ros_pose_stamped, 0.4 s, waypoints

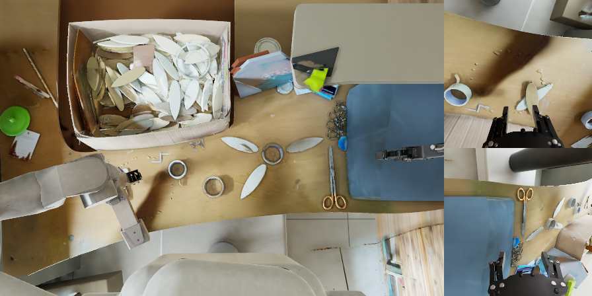R 285 -387 126, 1 58 -81, -4 81 58, 68. L 230 236 55, 4 6 -100, -42 91 4, 44. Camera 152 1 988, 17 0 -98, 0 -100 0
right_pose: {position: {x: 0.2846, y: -0.3866, z: 0.1257}, orientation: {x: -0.018, y: 0.952, z: 0.306, w: 0.011}}
right_gripper: {position: 0.0682}
left_pose: {position: {x: 0.2297, y: 0.2359, z: 0.0554}, orientation: {x: -0.215, y: 0.976, z: 0.025, w: 0.028}}
left_gripper: {position: 0.0435}

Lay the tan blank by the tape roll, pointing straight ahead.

right_pose: {position: {x: 0.2845, y: -0.3867, z: 0.1256}, orientation: {x: -0.018, y: 0.952, z: 0.306, w: 0.011}}
right_gripper: {position: 0.0700}
left_pose: {position: {x: 0.2266, y: 0.2664, z: 0.0431}, orientation: {x: -0.267, y: 0.963, z: 0.022, w: 0.037}}
left_gripper: {position: 0.0437}
